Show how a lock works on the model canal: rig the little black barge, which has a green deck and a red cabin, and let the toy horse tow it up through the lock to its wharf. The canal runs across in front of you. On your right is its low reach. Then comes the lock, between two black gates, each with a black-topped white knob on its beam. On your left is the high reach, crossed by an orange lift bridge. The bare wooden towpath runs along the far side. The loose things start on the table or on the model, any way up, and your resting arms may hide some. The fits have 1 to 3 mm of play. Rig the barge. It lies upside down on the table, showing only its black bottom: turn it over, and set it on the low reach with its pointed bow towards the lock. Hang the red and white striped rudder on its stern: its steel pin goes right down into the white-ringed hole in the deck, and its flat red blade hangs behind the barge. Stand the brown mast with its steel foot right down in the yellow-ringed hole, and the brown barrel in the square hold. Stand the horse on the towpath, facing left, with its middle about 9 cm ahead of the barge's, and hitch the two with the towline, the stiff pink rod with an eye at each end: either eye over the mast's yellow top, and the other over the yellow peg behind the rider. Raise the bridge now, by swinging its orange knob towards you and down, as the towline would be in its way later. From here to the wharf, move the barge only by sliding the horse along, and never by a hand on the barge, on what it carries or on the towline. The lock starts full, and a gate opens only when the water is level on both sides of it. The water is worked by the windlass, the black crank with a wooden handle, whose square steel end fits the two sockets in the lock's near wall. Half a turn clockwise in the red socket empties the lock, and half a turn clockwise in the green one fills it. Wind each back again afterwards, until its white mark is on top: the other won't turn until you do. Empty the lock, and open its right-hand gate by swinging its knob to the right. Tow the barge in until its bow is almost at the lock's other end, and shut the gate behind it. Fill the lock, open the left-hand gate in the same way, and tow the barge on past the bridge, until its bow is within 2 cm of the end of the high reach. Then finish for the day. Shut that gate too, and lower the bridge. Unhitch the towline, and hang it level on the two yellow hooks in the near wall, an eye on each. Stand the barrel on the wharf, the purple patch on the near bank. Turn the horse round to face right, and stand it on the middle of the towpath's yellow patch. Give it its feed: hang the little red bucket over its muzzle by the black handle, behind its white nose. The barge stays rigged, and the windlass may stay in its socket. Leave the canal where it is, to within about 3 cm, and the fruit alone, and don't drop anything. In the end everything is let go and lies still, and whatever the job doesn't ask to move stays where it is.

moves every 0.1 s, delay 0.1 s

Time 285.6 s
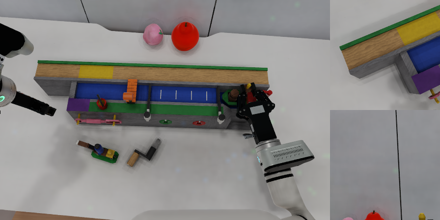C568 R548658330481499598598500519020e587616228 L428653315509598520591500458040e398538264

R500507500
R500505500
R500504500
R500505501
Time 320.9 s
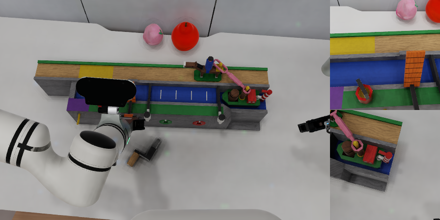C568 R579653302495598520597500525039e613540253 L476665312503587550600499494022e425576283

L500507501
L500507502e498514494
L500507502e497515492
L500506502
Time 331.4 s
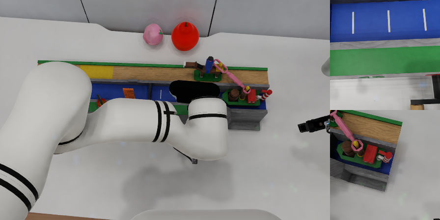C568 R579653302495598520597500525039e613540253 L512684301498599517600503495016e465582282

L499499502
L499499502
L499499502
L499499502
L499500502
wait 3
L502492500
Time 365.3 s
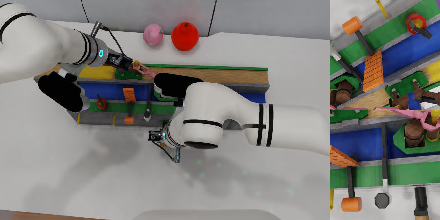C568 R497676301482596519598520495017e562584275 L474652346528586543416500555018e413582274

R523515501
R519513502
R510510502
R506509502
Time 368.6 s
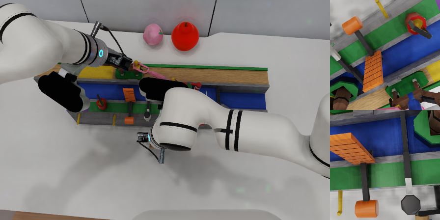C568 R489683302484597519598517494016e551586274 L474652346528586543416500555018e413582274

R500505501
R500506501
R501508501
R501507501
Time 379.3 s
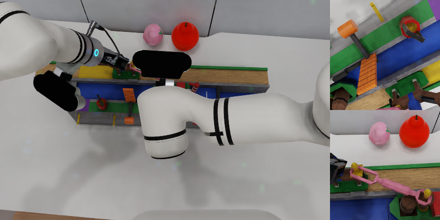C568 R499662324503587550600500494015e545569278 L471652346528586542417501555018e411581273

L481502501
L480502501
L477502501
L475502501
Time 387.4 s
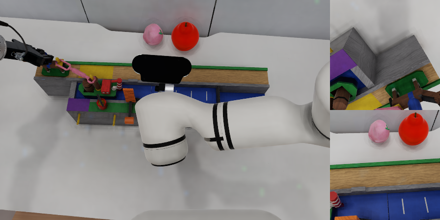C568 R498662320503586550600500493015e544570277 L426651349529586542417500556025e397575262

R488500484
R485500485
R484500488
R485500492
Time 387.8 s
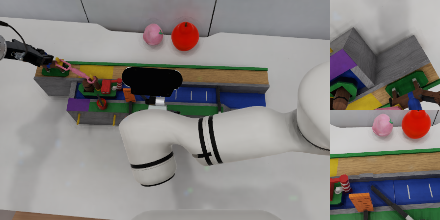C568 R494662314504587550600499494015e540570276 L426651349529586542417500556025e397575262

R487500495
R489500497
R490500498
R491500499
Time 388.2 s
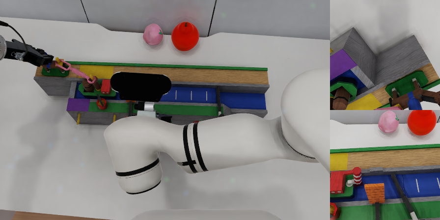C568 R490662313504587550600499494015e536570274 L426651349529586542417500556025e397575262

R491500500
R492500500
R493500500e492493497
R496500500e494493499
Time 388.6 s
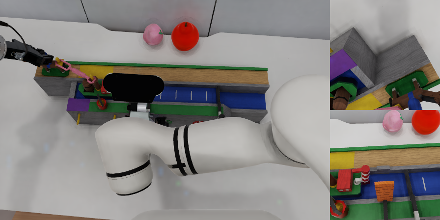C568 R487662312503587550600500494015e533570273 L426651349529586542417500556025e397575262

hold
hold
hold
R499500500500499501515
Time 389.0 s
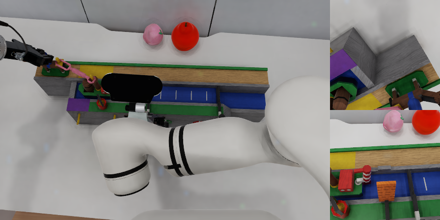C568 R487662312504587550600500494015e532569273 L426651349529586542417500556025e397575262

R499500500500499501515
R499500500500500500511
hold
hold
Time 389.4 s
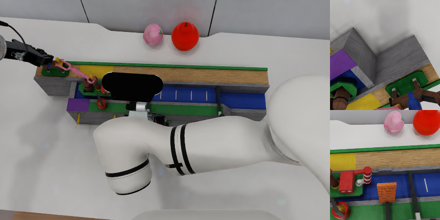C568 R487662313503586550600500494028e533569273 L426651349529586542417500556025e397575262

hold
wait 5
R500492495 L497491496
R499483490 L494482491
R498478489 L490478489
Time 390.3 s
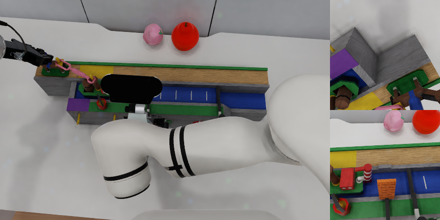C568 R486659310503587550600500494028e533567273 L425648348529586542418501557025e395574260

R499478490 L489480489
R518478503498497500500 L505491476498496501500
R536478516496495499500 L521502463496492501500
R553480523495497499500 L530509455496492502500
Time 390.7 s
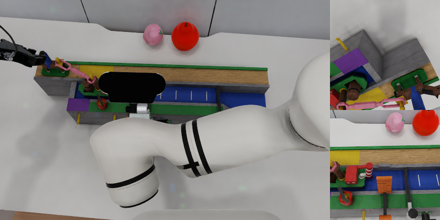C568 R493650310502588547600499499028e542561277 L429644338527587541414503551025e391570255

R558484518495496499500 L530509457496491503500
R563487513495497500505 L537509458496491502500e499494500
R566490509495497500505 L540509460496490502500e505501511
R568494506496497500505 L545507467497490503500
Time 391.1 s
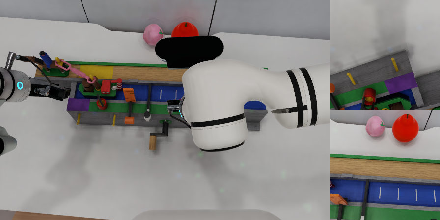C568 R517646314499592539600497508032e567554280 L443648320518591538406504533025e392571255

R567496504496498500500 L551507472498490503500
R567499499495498499500 L558507479498490502504
R567500498496498500500 L560507484497490501500
R567503495496498500500e558497466 L555509492498492501500
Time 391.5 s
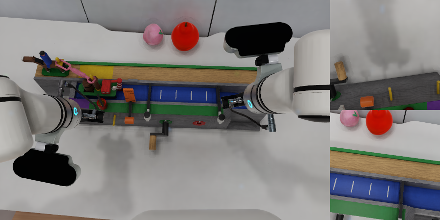C568 R543645313497594533599498515035e593550272 L463653309506593536401502513027e406579268

R567505492496498500500e552498462 L546512497499493501500
R564510487495498500505 L530517503499496500500
R562512485495498500505 L519521505499499500500
R555515481495498500500 L506521507
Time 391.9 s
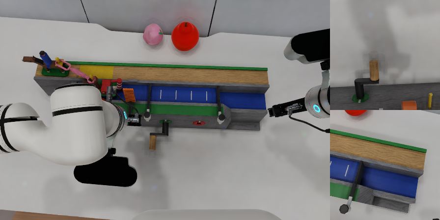C568 R567649307495597525597499524039e610549258 L475660310502594534400500505028e421587276

R550518479494498500500 L505519507
R529512486496499500500 L501519507
R513504497 L500518505
R501500502 L500510502
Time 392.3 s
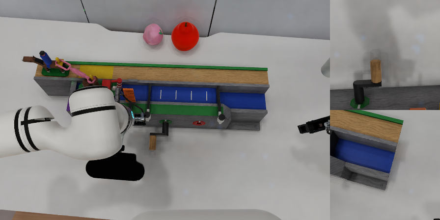C568 R579653302494598520597500526039e616548250 L476668313503594534400501506028e423590275

L500503500
hold
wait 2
L499500500500500500495
L499500500500500500495
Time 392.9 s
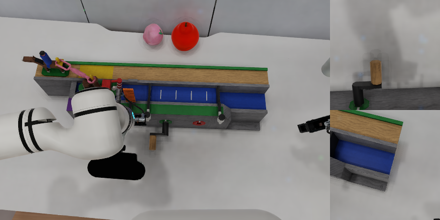C568 R579653302494598520597500526039e616548250 L476668313503594534400501506027e423591275

L500500500500500500493
L501500500500500500493
L501500500500500500493
L501500500500500499493
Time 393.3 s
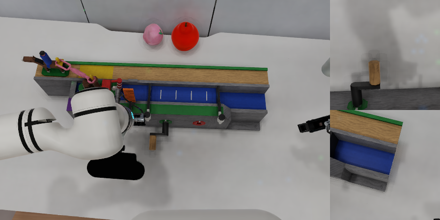C568 R579653302494598520597500526039e616548250 L476669313502594534400500505022e423591275

L501500500500500499495
L501500500500500500495
L500493500500500500506
L500486499
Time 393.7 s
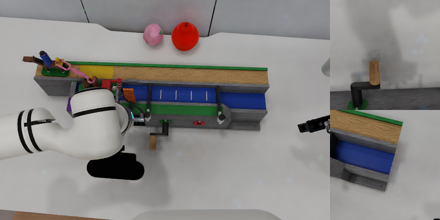C568 R579653302494598520597500526039e617548250 L476668313502594534400500505022e423590275

L500483501
L499483503
L500484506
L500485508
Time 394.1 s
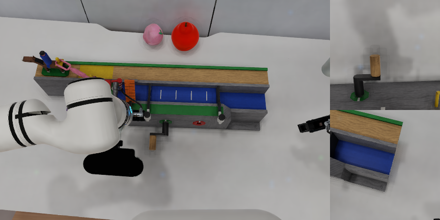C568 R579653302494598520597500526039e617548250 L476661314503594534400501505022e423587277

L500487510
L500488512
L500490513
L500492513
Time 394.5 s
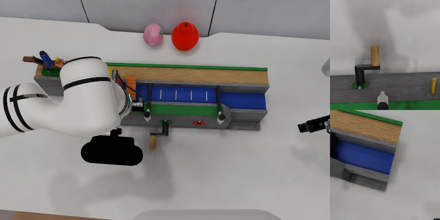C568 R579653302494598520597500526039e617548250 L476657318502594533400501505022e424584279

L500494510
L500496509
L500497508
L500498507
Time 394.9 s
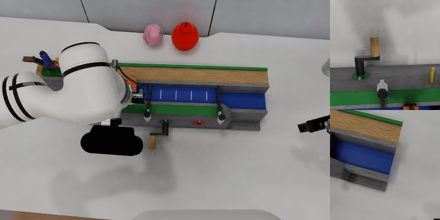C568 R579653302494598520597500526039e617548250 L476655321502594534400501505022e424582280

L499499506
L499499507
L499499505
L499500504
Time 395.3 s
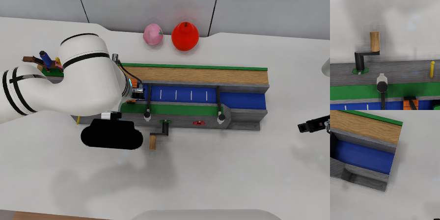C568 R579653302494598520597500526039e617548250 L476654323503594534400501506022e425582281

L500500504
L500500504
L499500504
L499500504
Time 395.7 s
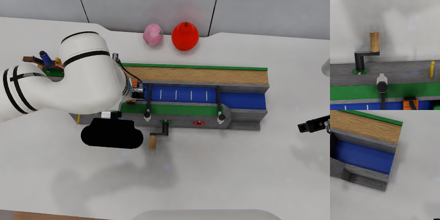C568 R579653302494598520597500526039e617548250 L476654323502594533400501506022e425581281

L499500504
L500499504
L500499504
L499500504501499500514
L499500504501499500514
L499500501501500500510
hold
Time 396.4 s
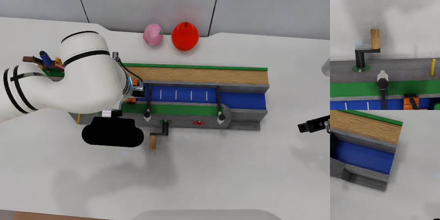C568 R579653302494598520597500526039e617548250 L477654324503594535400501505035e425582281

hold
L498501500
hold
hold
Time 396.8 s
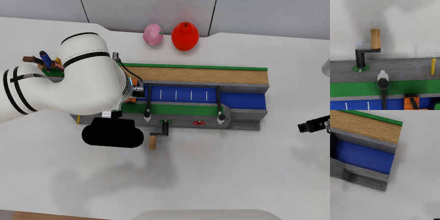C568 R579653302494598520597500526039e617548250 L477654324503594535400501505035e425581281

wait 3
L500490496
L500481493
L500476493
L499476493
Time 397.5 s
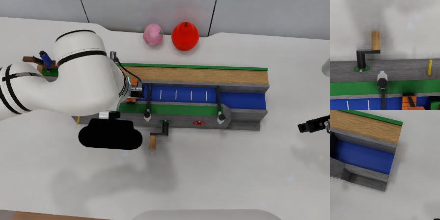C568 R579653302494598520597500526039e617548250 L476649321503594535400501505035e423580280

L487481500503488493500
L475485507507477486500
L459492510508473483496
L454494511507473481500
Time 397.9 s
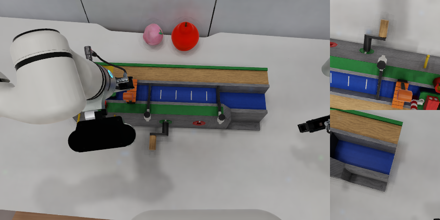C568 R579653302494598520597500526039e617548250 L469641323510589544404521480034e413581273

L446499511505473481493e451510444
L444503511505473480495
L445507510504473478494
L449510508503474477500
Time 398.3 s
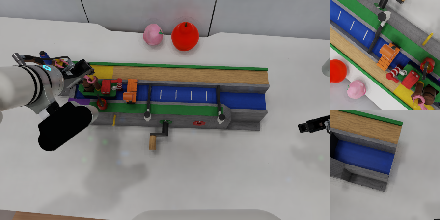C568 R579653302494598520597500526039e617548250 L449639330518580557430551450027e397586251

L456514506502475476500
L465516504502476474500
L482511500501486484500
L495506497500496495500
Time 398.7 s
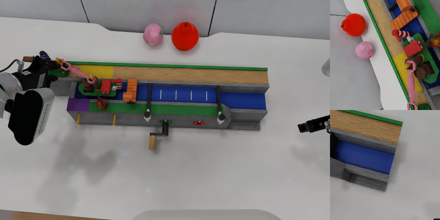C568 R579653302494598520597500526039e617548250 L434644333522572566466569436025e395592232

L503499500
hold
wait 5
L507506502
L514511505
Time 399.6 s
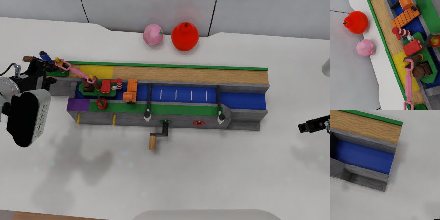C568 R579653302494598520597500526039e617548250 L436645333523572566466569436025e396594231

L518513507
L518512507
L513513510
L508513514
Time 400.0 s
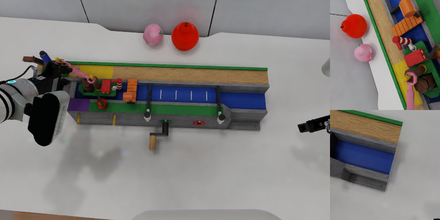C568 R579653302494598520597500526039e617548250 L442650335523572566467569436025e400599234

L505511513
L506510511
L504507509
L503504506
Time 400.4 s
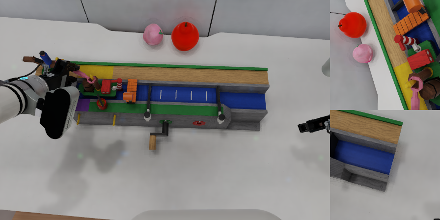C568 R579653302494598520597500526039e617548250 L443655340523572566467569436025e403601237

L502502504
L501501502
hold
hold
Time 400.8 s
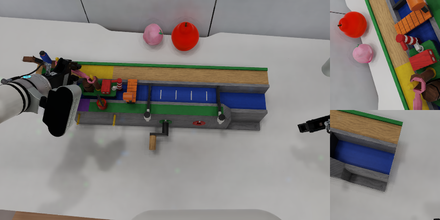C568 R579653302494598520597500526039e617548250 L444655341523572566467569436025e403601238

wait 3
L500500500500501500475
L500500500500501500475
L500500500500500499488
L500500500500500499491
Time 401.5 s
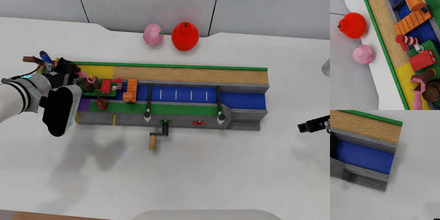C568 R579653302494598520597500526039e617548250 L444655341524571566466570437010e403601238

L500500499500500500491
L500500499500500500491
hold
hold
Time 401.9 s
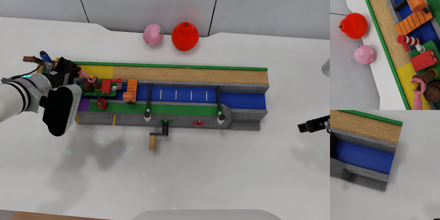C568 R579653302494598520597500526039e617548250 L444655341524571566467570437010e403601238

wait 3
L500497500
L500493500
L499491501
L500491501
L500488501
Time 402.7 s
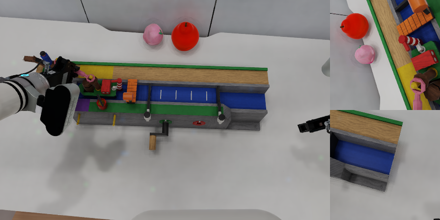C568 R579653302494598520597500526039e617548250 L444653340524572566467570436010e402600238

L500485501
L500483501
L501481501
L501492481504511511491
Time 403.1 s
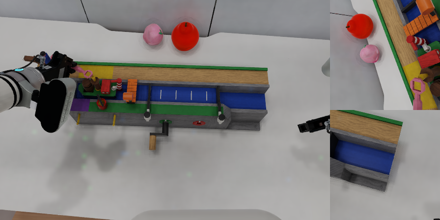C568 R579653302494598520597500526039e617548250 L444647340524572566467570436010e400597236

L502504461508522520491
L498515449508525525491
L495514449509526527491
L498513452510528528491
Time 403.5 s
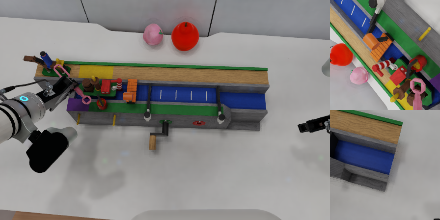C568 R579653302494598520597500526039e617548250 L446650322525571566425557467010e396593225

L498513456510528529491
L499513462510528529491
L500513468511529529491
L501512475511529529491e509499471
